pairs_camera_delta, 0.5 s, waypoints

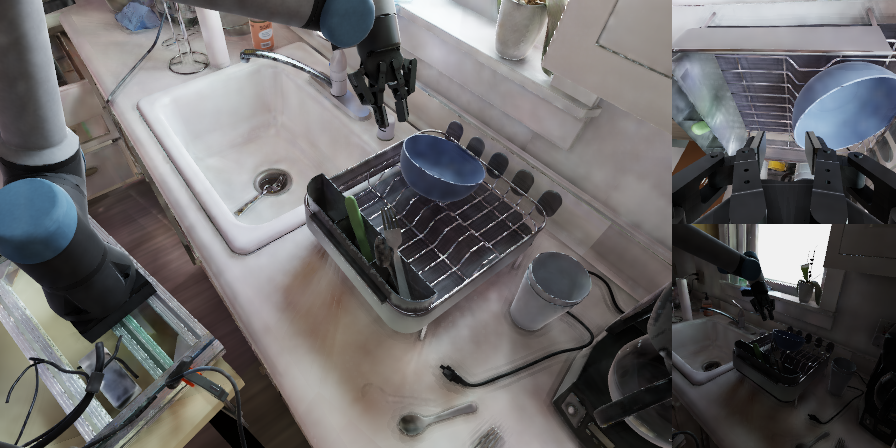R 100 -195 722, 23 93 29, 85 -34 41, 36. Camera 683, 0 -61 -79

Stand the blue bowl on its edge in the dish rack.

position x=+21 y=+7 z=+3 rotation rx=-3.0 ry=-5.5 rz=-3.7 grip=-1
